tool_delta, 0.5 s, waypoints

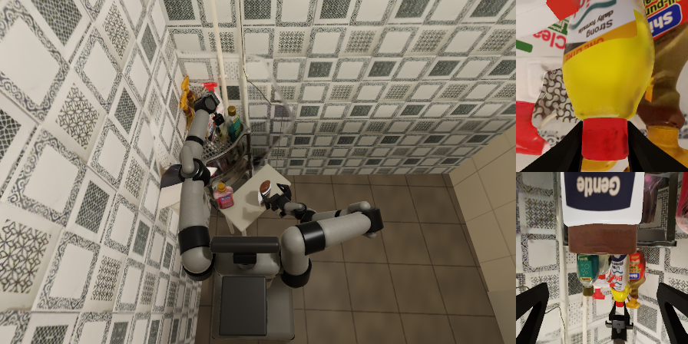R 54 1152 515, -52 36 77, -83 -1 -56, 89. L -262 938 848, -47 73 51, -72 1 -69, 32. Camera 1229, 0 88 47, 100 0 0

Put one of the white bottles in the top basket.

R500500500500500500501 L506488522500499501468
